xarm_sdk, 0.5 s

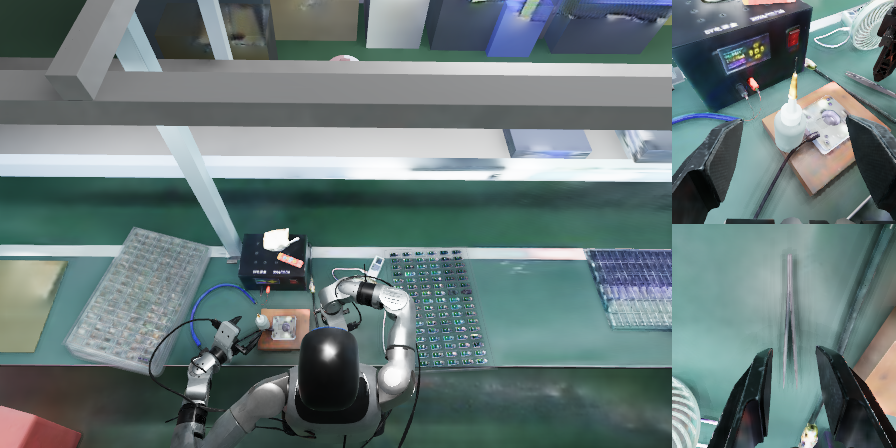R 221 2 41, -8 -2 -100, -33 94 0, 27. L 179 232 130, 75 -52 -41, -57 -82 2, 69. Camera -96 2 1186, 50 -1 -87, 0 -100 1
right.set_servo_cartesian([221.3, 1.9, 41.1, 179.8, -4.6, -160.7])
right.set_gripper_position(284)
left.set_servo_cartesian([178.5, 231.8, 130.3, 177.9, -65.6, -32.6])
left.set_gripper_position(714)

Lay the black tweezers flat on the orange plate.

right.set_servo_cartesian([222.8, 2.0, 40.7, 179.7, -4.7, -161.1])
right.set_gripper_position(270)
left.set_servo_cartesian([178.7, 231.6, 130.3, 177.9, -65.6, -32.6])
left.set_gripper_position(729)
